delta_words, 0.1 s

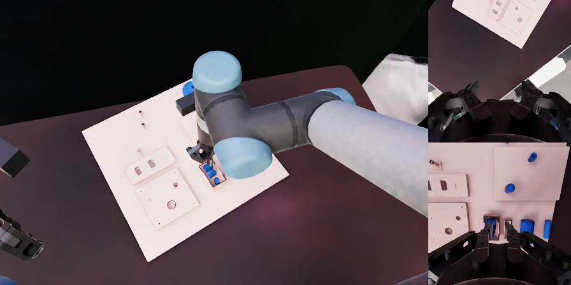R 5 685 342, 0 100 -1, 85 0 53, 27. L -280 464 112, 0 100 -3, 87 -2 -49, 85. Camera 753, 0 88 48, 100 0 0

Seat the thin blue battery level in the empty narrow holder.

R right 107 away 34 ccw 2 L right 0
